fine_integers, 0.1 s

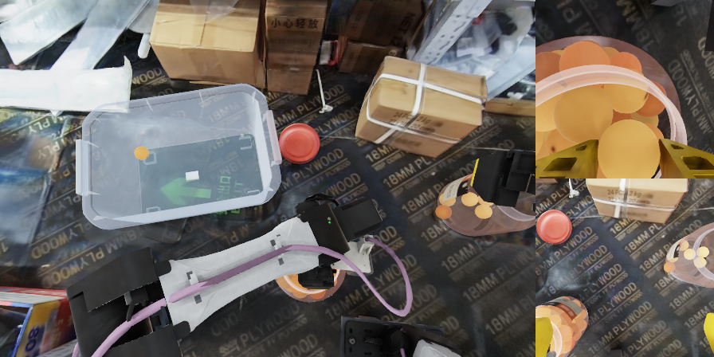R 276 -322 481, 45 -2 -89, -2 -100 1, 94. L 133 -103 222, -30 -21 -93, -95 -5 31, 38. Camera 142 0 844, 26 3 -96, 10 -100 0
27647,-32227,48052,30429,-299,7300,9440,13254,-10265,22245,20403,-18817,-1077,3752

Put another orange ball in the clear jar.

27642,-32217,48058,30430,-287,7300,9440,12704,-9172,20519,20426,-18689,-1684,3532
